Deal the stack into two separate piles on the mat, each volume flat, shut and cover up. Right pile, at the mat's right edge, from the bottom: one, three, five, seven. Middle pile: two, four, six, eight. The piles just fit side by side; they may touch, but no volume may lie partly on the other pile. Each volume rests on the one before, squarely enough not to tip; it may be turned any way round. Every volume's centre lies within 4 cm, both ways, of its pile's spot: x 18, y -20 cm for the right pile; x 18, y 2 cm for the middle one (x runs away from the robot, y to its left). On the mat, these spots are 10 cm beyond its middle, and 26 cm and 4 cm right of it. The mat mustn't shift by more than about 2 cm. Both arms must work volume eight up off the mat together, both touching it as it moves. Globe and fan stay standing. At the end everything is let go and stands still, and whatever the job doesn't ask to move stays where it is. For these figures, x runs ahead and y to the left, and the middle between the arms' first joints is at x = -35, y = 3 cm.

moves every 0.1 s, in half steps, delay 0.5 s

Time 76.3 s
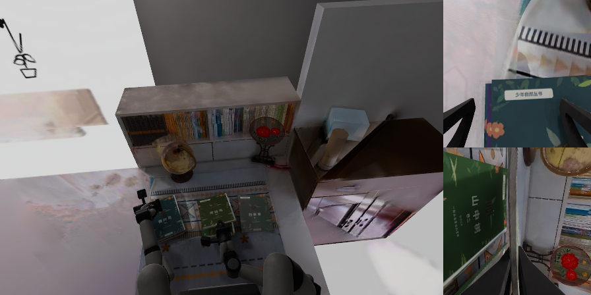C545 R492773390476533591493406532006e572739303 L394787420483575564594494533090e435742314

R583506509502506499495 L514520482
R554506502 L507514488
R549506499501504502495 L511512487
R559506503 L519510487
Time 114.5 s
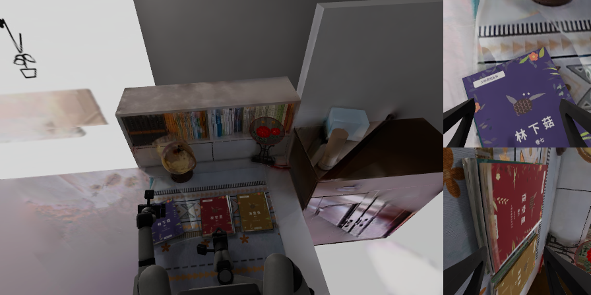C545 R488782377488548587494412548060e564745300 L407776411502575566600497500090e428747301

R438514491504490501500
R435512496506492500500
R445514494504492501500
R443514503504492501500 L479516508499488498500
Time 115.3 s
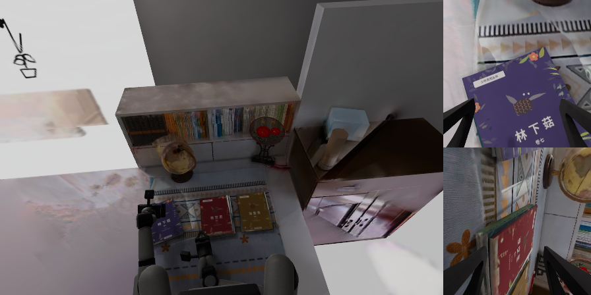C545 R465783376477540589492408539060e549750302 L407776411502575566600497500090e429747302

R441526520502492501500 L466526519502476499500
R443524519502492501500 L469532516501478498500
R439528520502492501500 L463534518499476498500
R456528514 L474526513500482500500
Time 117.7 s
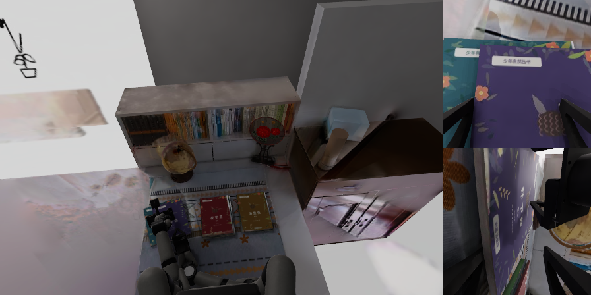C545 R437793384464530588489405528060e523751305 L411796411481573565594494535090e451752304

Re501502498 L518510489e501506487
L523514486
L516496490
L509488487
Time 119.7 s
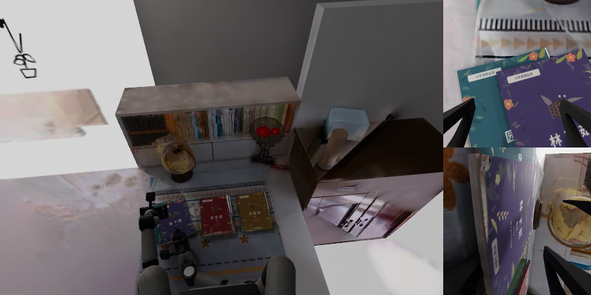C545 R437793384464530588489405528060e523752304 L407780411499574567600496506090e430749301

L494494502
L501496502
hold
hold
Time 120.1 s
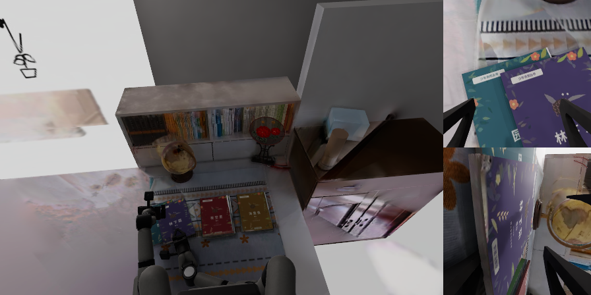C545 R437793384464530588488405528060e523752303 L406779411502575567600496502090e427747300

hold
R499488502500500500487
R499478502500500500487
R499466504502500501478
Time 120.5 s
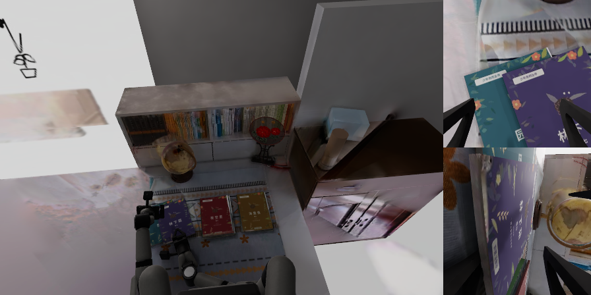C545 R437793384464530588488405528060e523752303 L405778411502575566600497500090e425746300

R495456503505498503485
R495450505506498500477
R496448509506500500485
R496446509507500502477
R496446509507500502485
R498448507506498500490
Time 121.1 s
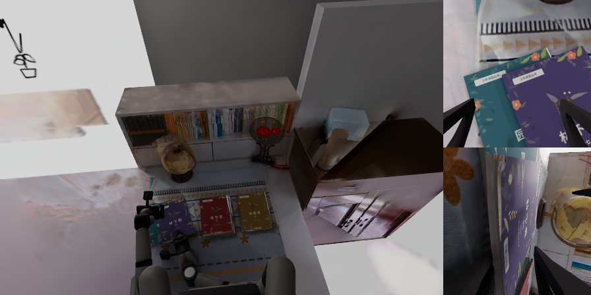C545 R437791383464534587488406532031e524752303 L405778411503575567600497500090e425746300

R499454502504498499491
R499446502504498499491
R497438505506500500491
R496450507509500502492
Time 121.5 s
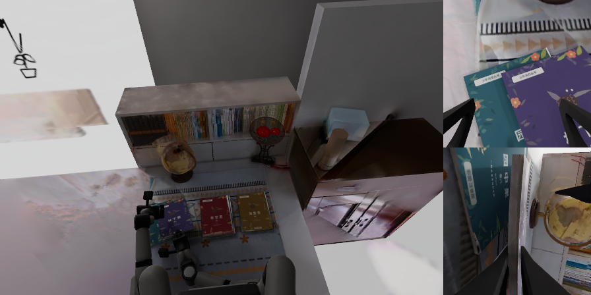C545 R437783384464532588489405530010e527752304 L405778411503575567600497500090e425746300

R496462509509500502492
R496474507507498502492
R495472505509498502492
R495472505509500502492
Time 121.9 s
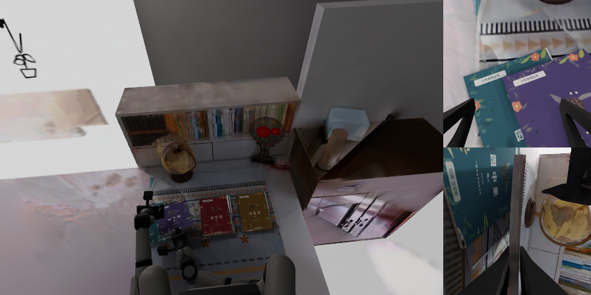C545 R437778383464535586487407533010e529751306 L405778411503575567600497500090e425746300

R494472508509500504492
R493476506507500504492
R495482505
R499490504
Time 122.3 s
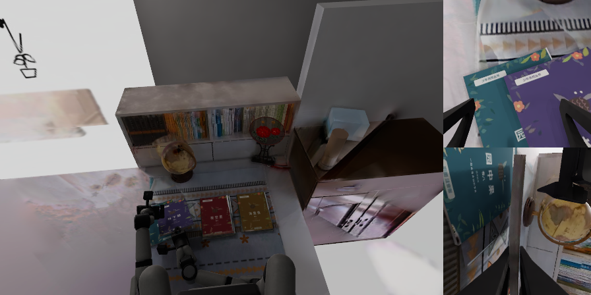C545 R438777383465535587487406533010e529750306 L405778411503575567600497500090e425746300

R501494502
R501496502
hold
hold
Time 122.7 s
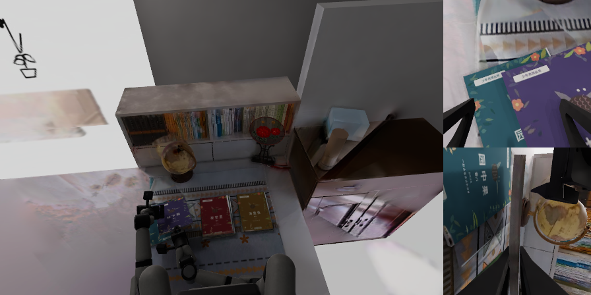C545 R437774384464532588488405530010e529750307 L405778411503575567600497500090e425746300

hold
R530500503
R559500505499504498492
R572508506
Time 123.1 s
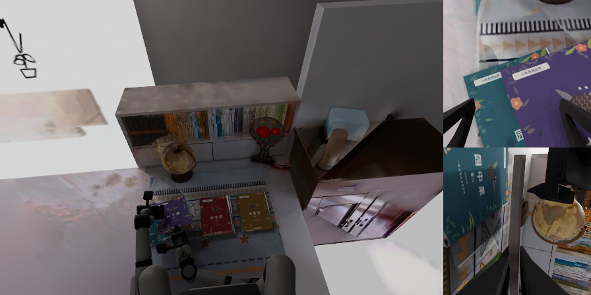C545 R437774384464531588488405529010e531750307 L405778411503575567600497500090e425746300

R576520507495506497492
R581520508493506498492
R576516507495506497492
R576514507497506497492
R579512510498506499492
R577510511498506499492
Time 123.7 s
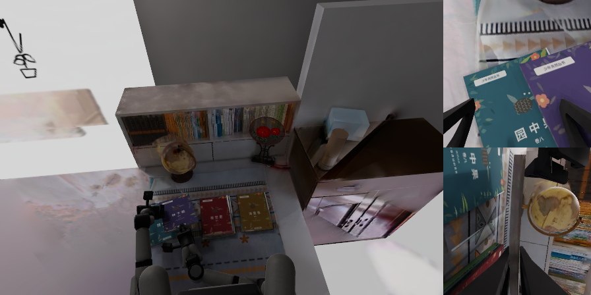C545 R448772385465529589490404527010e539750306 L405778411503575567600497500090e425746300

R576512507498506499492 L483514506500490500500
R573512504498506499492 L470530510500482500500
R574512505498506499492e552480495 L464534512500478500500
R573514504496504499492e554478494 L462530512500478500500
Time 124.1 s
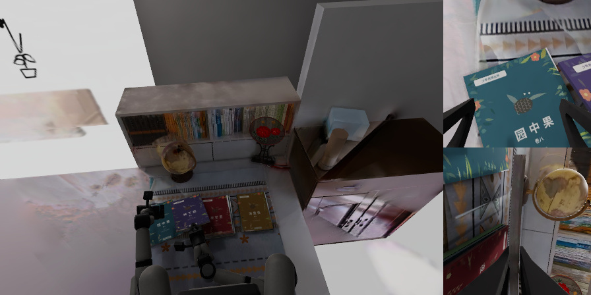C545 R462772386468530590490405529010e550749304 L405778411503575567600497500090e426746301

R578510506498504499492 L458526515501476502500
R577504511499506498492 L462526514501478502500
R573512504497506497492 L464528513500478500500
R572514500496504499492 L462530514500476500500
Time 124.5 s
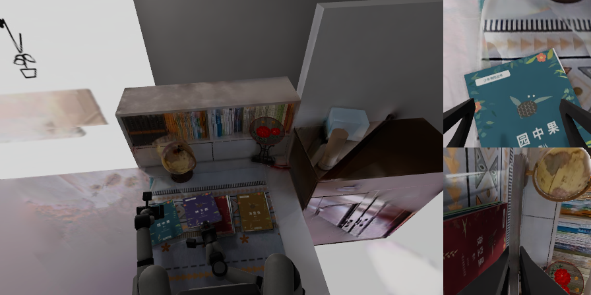C545 R476772388472530591492405528010e560746302 L402783412499575566600495508090e428746303

R575514503496506499492 L462528514500478500500
R577514503498506499492 L484524508500488500500
R575512501498504499492 L497518503
R573510502498504499492 L502522499
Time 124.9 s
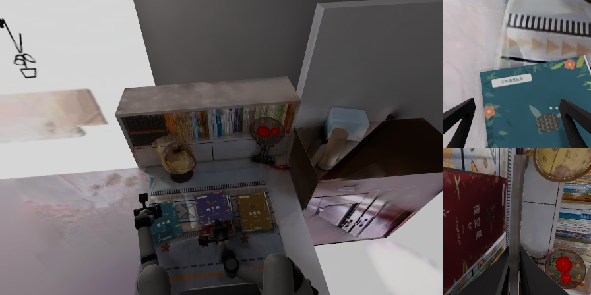C545 R490771390475530592492404529010e570742300 L394790415489575566597495522090e433745308

R575512503496506499492 L504522499
R575512503496506499492e540462494 L508524498
R571510502e538462496 L510518499
R574508505499504496492 L514516496
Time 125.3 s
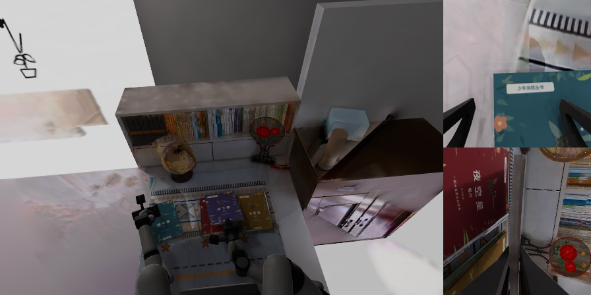C545 R504772391478530593494405529010e578738297 L391795417484574565595494531090e435744312

R579500508501506498492 L516510500
R571508502 L515512496
R572512500496504499492 L525510493498502501500
R575512501496506499492 L535512491
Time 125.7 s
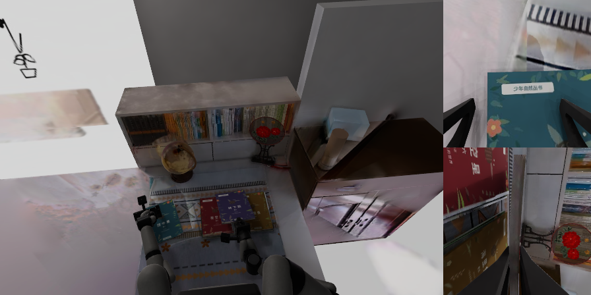C545 R518774392482532593495405532010e585732295 L392798417483574565595494531090e437744313

R573508502498506499492 L536514488498502501500
R546518500 L543514489496504499500
R522528498 L548514487496506499500
R512536497496504501492e488532478 L552514486496506499500
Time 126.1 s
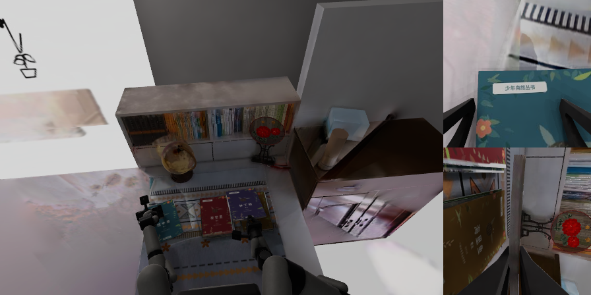C545 R532772394485530594496405530010e591725294 L395798418483574566595495531090e438745312

R512534499e485538473 L550516485
R509534496491502498514 L545516484496504499500
R506532490487500497508 L547514483496506499500
R509528496484502496521 L547516482496506499500
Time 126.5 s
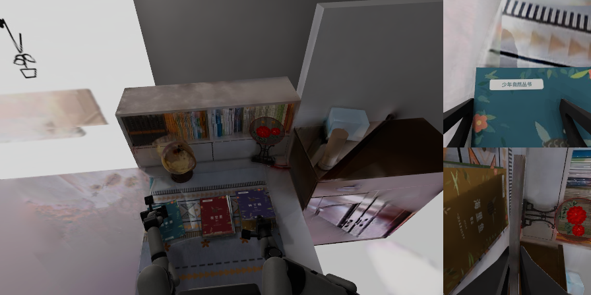C545 R540774395487530594496405530010e594722292 L402798418485573566596495528090e441747310

R509536494476502496514e502498499 L547516482
R507540496472500495524 L547514482496504499500
R507544496470500495517 L547514482496506499500
R508538500472500495523 L520484482
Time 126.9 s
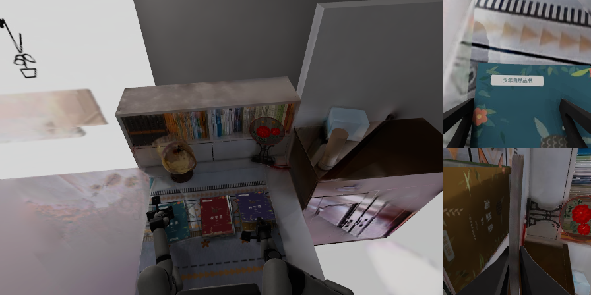C545 R541778395488531594497405531018e592726290 L411798417487573567597495524090e444750307

R509532504474502496515 L496454485
R508528500479502497509 L486452493
R512522466485502498500 L487472497499508502500
R516518434491502498500 L495488495496520501500
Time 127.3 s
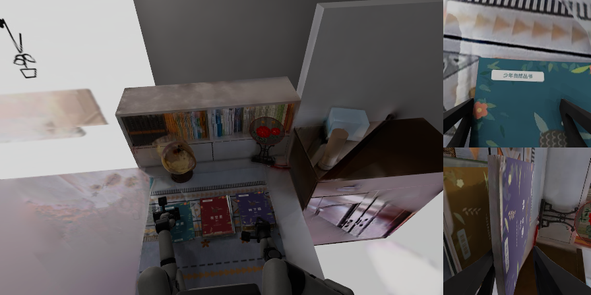C545 R541783395488545589495410544046e592725291 L420798415490573567598495519090e446751304

R515520424492500500500e527452493 L492494492497520503500
R517514438498502501500e522458496 L492490492497524503500
R517494454508502498500 L493482496497530503500
R483494465503500497500 L488482495497528503500
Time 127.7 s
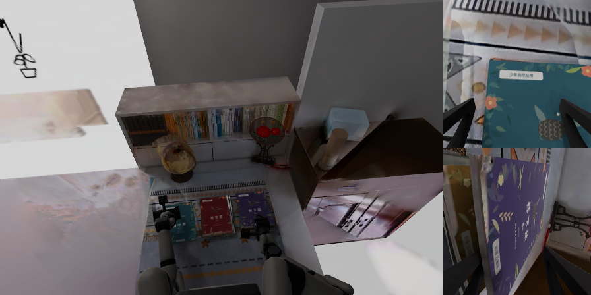C545 R541784395489553584493415552061e593723292 L420791414492574567598495517090e444752302

R454518460489498497500 L486484495497524503500
R439522464485498500500 L493488496497522503500e446474498
R440518470487498499500 L493488498497522503500
R440514474487498499500e478520518 L489486499497522503500
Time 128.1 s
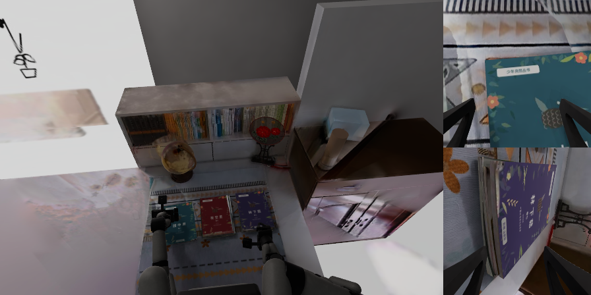C545 R542782385488548587494412548061e596718291 L420790412504576565600496499090e435750301

R438514475487498499500e478516526 L487488497497520503500
R444510484489496497500 L491490496499522502500
R446512483488498495500 L493490496499522502500
R443518473486498495500 L491490496497520503500
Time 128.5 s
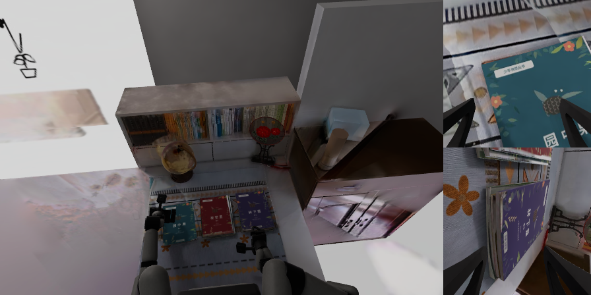C545 R531783378488551585492414550061e594721290 L419787411514578562598497482090e424745299

R443522472486498495500 L491488498497520503500
R441516474489496497500e467518533 L491486498499522502500
R440516474487496497500e466516538 L491486496499522502500
R443514478488496495500 L491490496497522503500
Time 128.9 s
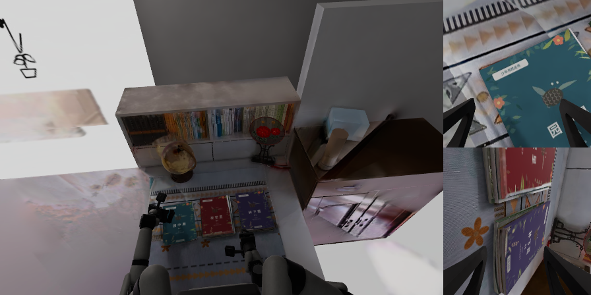C545 R517782375485555582490416554061e589726294 L418786410523579557594497466090e416740299

R440514476488498495500 L491488496497522503500
R439520471487496497500 L489486499499520502500
R438520477487496497500 L487486499499520502500
R439520481488496495500 L489488497497522503500
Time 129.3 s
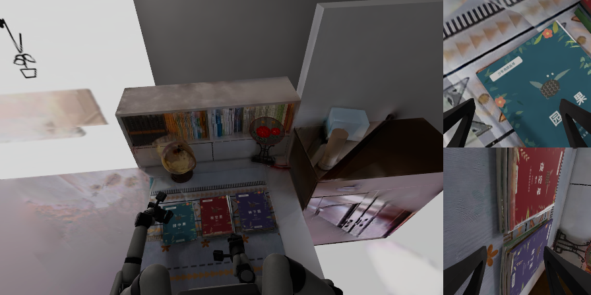C545 R504783369483560578488420558061e582731298 L418784409531580552588497452090e409734300

R439520479488496495500 L489488497497520505500
R439518479489496497500 L488490503499510504500
R437520479486496495500 L493496504
R439520479486496495500 L496502501
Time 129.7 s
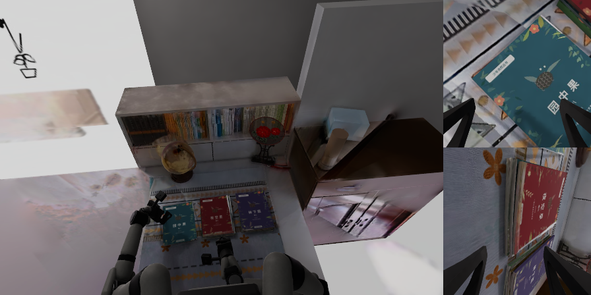C545 R491783366482563576486422561061e573735304 L418782408539581544579495439090e405729301

R439518479489496497500
R436520477488496495500e438520508
R440522476488496495500e441520503
R438520475487498497500
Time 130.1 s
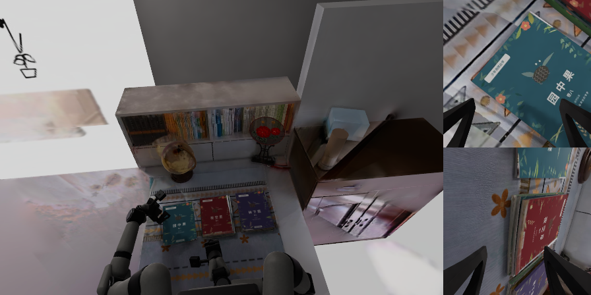C545 R477784362480567572483425564061e562739310 L417780408542582540573496432090e403725302

R438526469484496496500
R443526472486496495500
R468520480491498496500e467516484
R477522481490498494500e475518477
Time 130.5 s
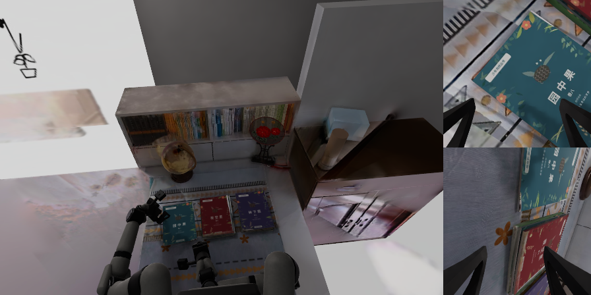C545 R464783361479568570480427565061e550741315 L416780408541582539573496432090e403725302

R478530479486500493500
R477526483488500495500
R480518487491500496500
R488524485491500496500e487518474
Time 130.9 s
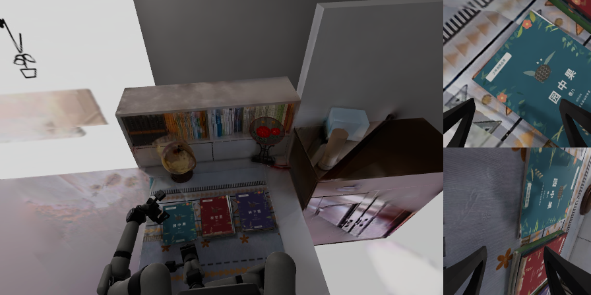C545 R452783358477570567478429567061e540743316 L416781408541582539573496432090e403725302

R492524486491500496500e492520469
R497528482488500495500
R498526484490500494500
R497522488493500496500e494512479
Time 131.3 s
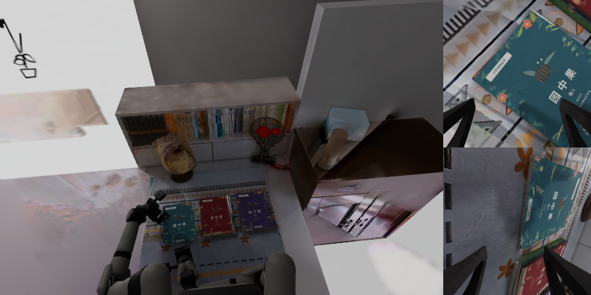C545 R447785356477573565477431569061e535745313 L416781408541582539573496432090e403725302

R496522486491500496500e495516472
R498526484488500495500
R500524485491500496500
R503522489493500496500
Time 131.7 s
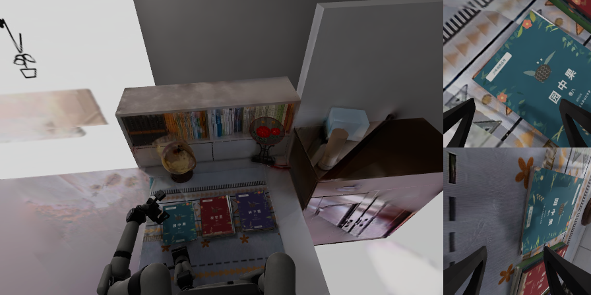C545 R444785355477574564476432570061e533747310 L416781408541582539573496432090e403725302

R508524490493500496500
R506522490493500496500
R508524490493500496500
R508524492493500496500
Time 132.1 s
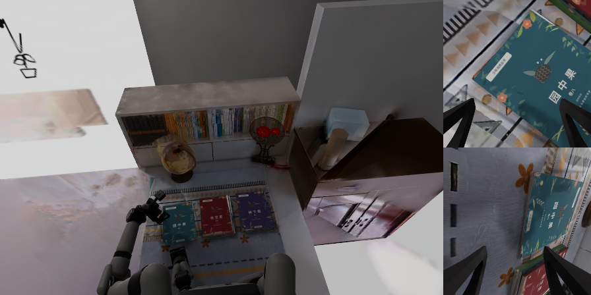C545 R442785355477574563476433570061e532748308 L416781408541582539573496432090e403725302

R507518494495500495500
R505512495
R503508495e502504491
Re502504491
hold
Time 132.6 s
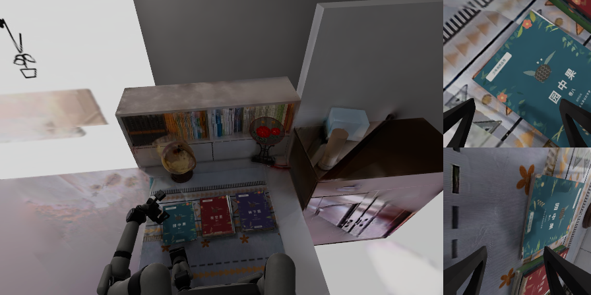C545 R442786355477575563476433571061e531749308 L416781408541582539573496432090e403725302

hold
hold
hold
R482510517 L520510520499504498500
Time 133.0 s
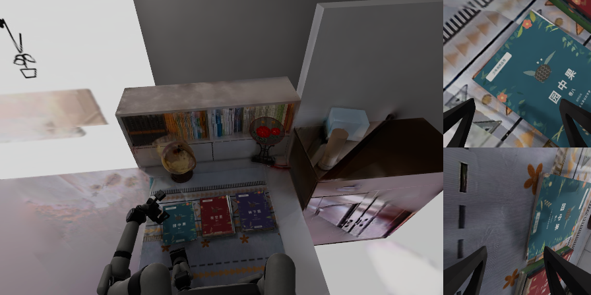C545 R443788354479576561475436572061e531749307 L416781408541582539573496432090e403725302

R464522530 L539522539497508497500
R451526535 L557522553497512495500
R461516518 L545502544501508496500
R481510507 L540502543501508496500
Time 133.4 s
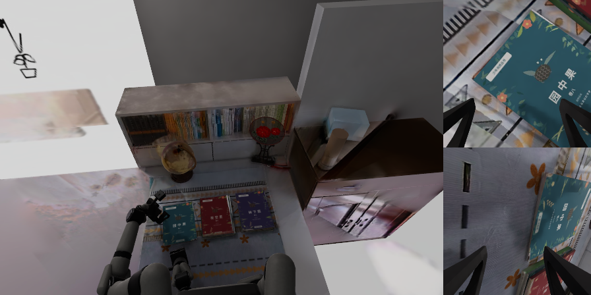C545 R443788354479577561474436572061e530749306 L416781408541582539573496432090e404725304

R492510502 L543518545499510496500
R498512501 L549522543497508497500
R496510499 L552522540498508494500
R496506501 L547522544501510496500
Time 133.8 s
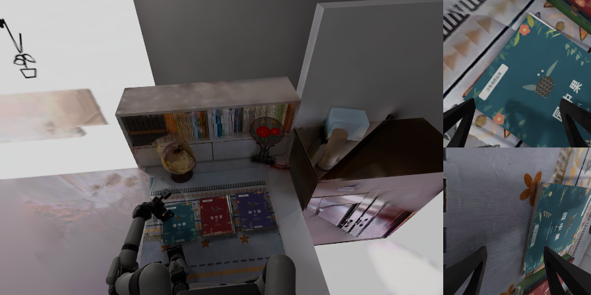C545 R437792360480577561474436572061e525750305 L423787415545582535570492429090e410725312

R496506501 L532524527501506496500
L525520510
L514518496
L505520486
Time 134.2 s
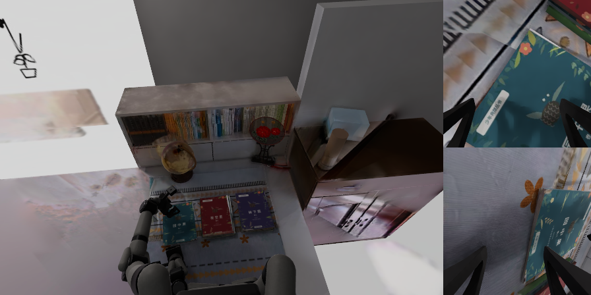C545 R436794360479577561474436572061e524750304 L430792422548582531565490425090e419722322

L502518477
L501516471
L491508459485500498500
L486504448470502497500
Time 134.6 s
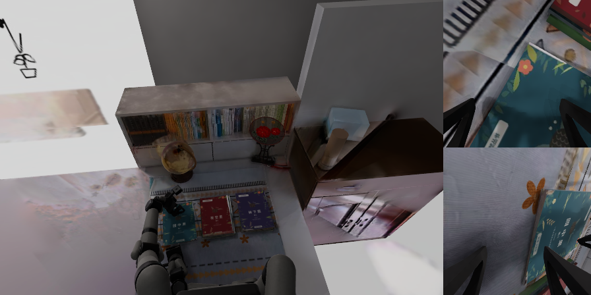C545 R436795360479577561474436572061e523750304 L434797425550582529563489423090e426720328

L487496443463506493500
L487492443461506492500
L487492443461506494500
L490492447465506495500
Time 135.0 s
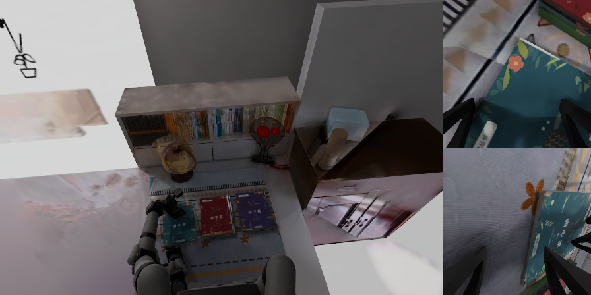C545 R436795360479576561474436572061e523750304 L435798421550582528562489422090e423722325

L498498468481504497500
L505504478491500498500
L508504477e474502480
L506510469
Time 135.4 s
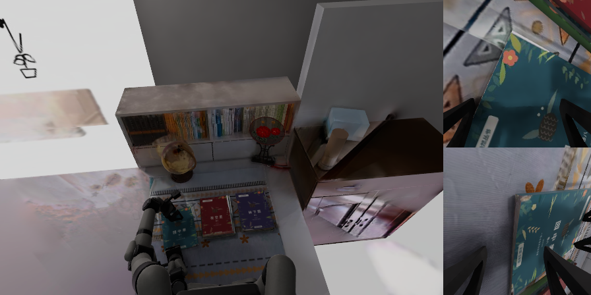C545 R436795360479576561474435572061e523750304 L432796410555583504557466425090e422717327

L499510471
R501498504 L496512478
R500494508 L499512482
R497490513 L504512484
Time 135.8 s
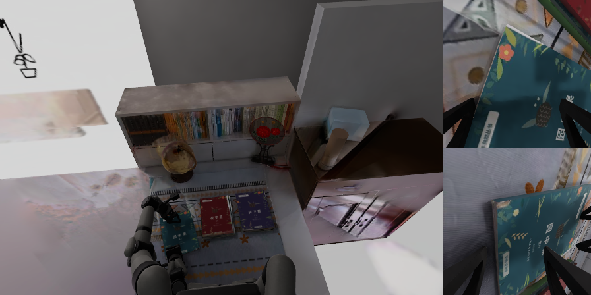C545 R436795360479576561474435572061e523750304 L433795405556582495554458427090e421715327

R498488515 L504512482
R498488517 L506512484
R498486517 L506512482
R501484518 L508514481
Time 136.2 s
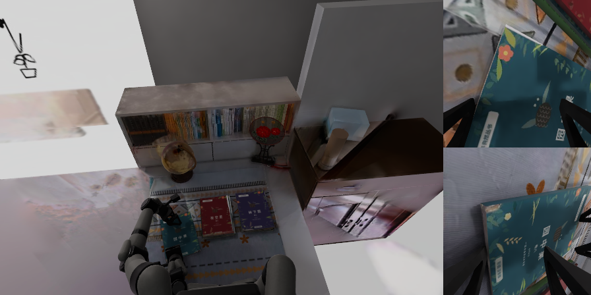C545 R436795360479577561474436572061e523750304 L433795403555583497555460427090e417716324

R501482518 L508514481
R501478520 L508514483
R499476521504502501500 L508514483
R499474521507502502500 L508514481495500497500
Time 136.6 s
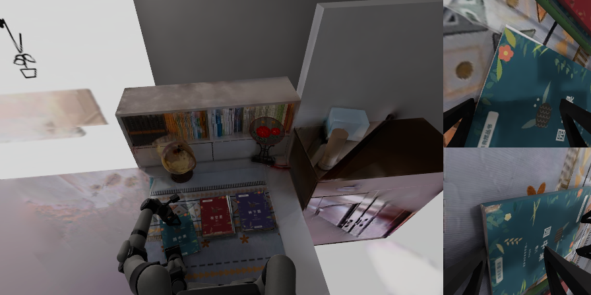C545 R435795359478578559474437573061e523750304 L432795403555583497555461427090e416716323

R499476521507502502500 L508514483495500497500
R497474521507502502500 L508514481493498498500
R497474521507502502500 L508514481493498498500
R497476521507502502500 L508512483495500497500
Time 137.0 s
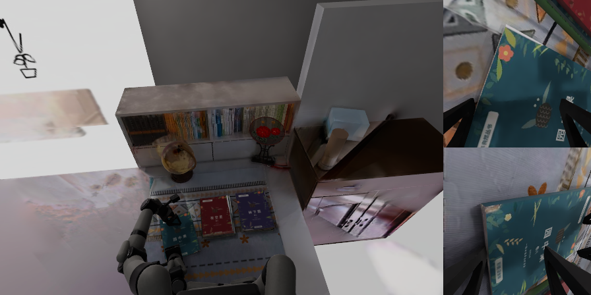C545 R435795360479579558473439574062e523750305 L433795403555583497555461426090e416716323

R497474521509502502500 L506512484495500495500
R499474521509502502500 L506514484495500495500
R497474521509502502500 L506512484495500495500
R500476523509502502500 L509510485495500497500
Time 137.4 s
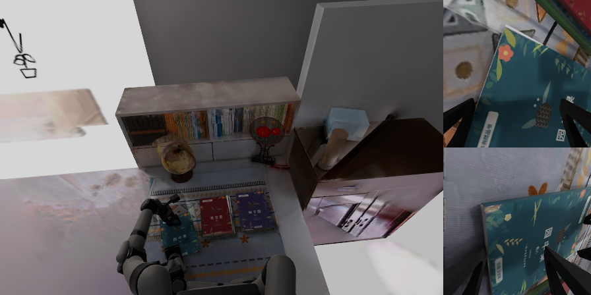C545 R435795359479579557473439575062e523750305 L433795403555584498556461427091e416716323

R500474523509502502500 L509510485495500497500
R500474523509502502500 L511510485495500495500
R500476523509502502500 L509512485495500497500
R500476523509502502500 L509510485495500497500
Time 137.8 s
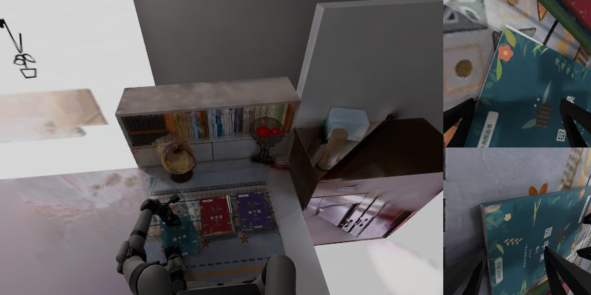C545 R435795359479579557473439575062e523750305 L432795402555584498556461427091e415716323

R500474523509502502500 L509510485495500497500
R498474523509502502500 L507512486495500497500
R500476523509502502500 L507512486495500495500
R500474523509502502500 L506512484495500495500
